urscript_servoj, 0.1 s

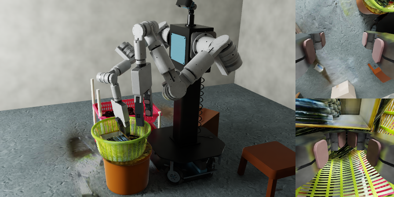R joints -30 108 34 -22 44 87 23, 434 -53 334, -18 -5 -98, 20 -98 1, 16. L joints -144 -81 114 -107 -54 149 -14, 459 415 673, -5 1 -100, -69 -73 3, 102. Camera 901 1675 1273, -32 -88 -34, -94 34 0
servoj([-0.5252, 1.8917, 0.5897, -0.3850, 0.7764, 1.5261, 0.4001]) # right
rq_move(215) # right
servoj([-2.5094, -1.4059, 1.9907, -1.8642, -0.9467, 2.6014, -0.2505]) # left
rq_move(0) # left

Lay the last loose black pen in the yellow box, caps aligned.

servoj([-0.5365, 1.9017, 0.5855, -0.4034, 0.7770, 1.5315, 0.4239]) # right
rq_move(216) # right
